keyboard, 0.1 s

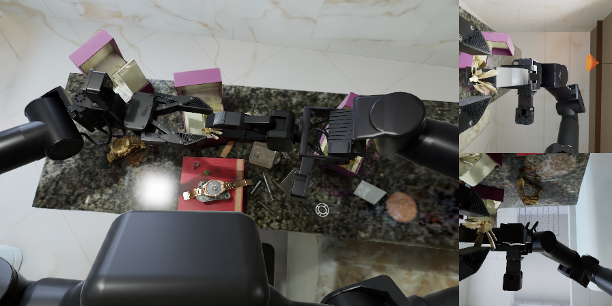R -36 557 228, -97 18 18, -17 -98 3, 40. L -52 558 232, 98 -4 -17, -17 0 -99, 55. Camera 761, -1 96 29, 100 1 0

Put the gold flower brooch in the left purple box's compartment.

R> x5 L> x5
